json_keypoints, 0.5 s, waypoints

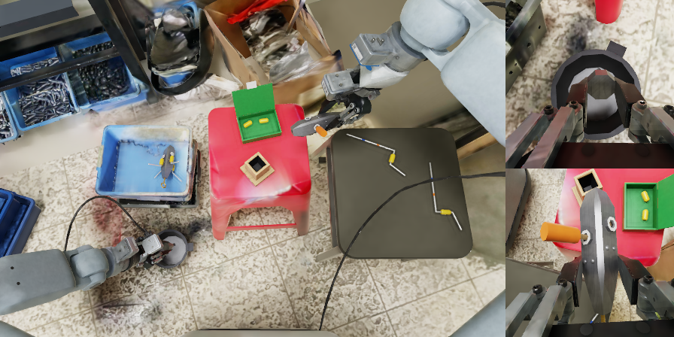R 489 -139 573, -14 41 -90, 95 30 -1, 35. L 281 280 123, 26 -44 -86, -86 -50 0, 26. Camera 154 3 1285, 31 1 -95, 0 -100 -1
{"right": {"points": [505.1, -187.4, 681.5, 462.3, -147.1, 573.2, 515.0, -130.3, 572.8]}, "left": {"points": [250.2, 332.9, 226.3, 261.5, 268.8, 122.9, 301.0, 291.8, 123.1]}}

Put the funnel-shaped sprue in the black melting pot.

{"right": {"points": [505.0, -187.6, 681.8, 479.2, -141.9, 573.3, 498.3, -135.8, 573.2]}, "left": {"points": [250.5, 334.4, 207.8, 272.7, 277.2, 104.2, 290.0, 287.1, 104.4]}}
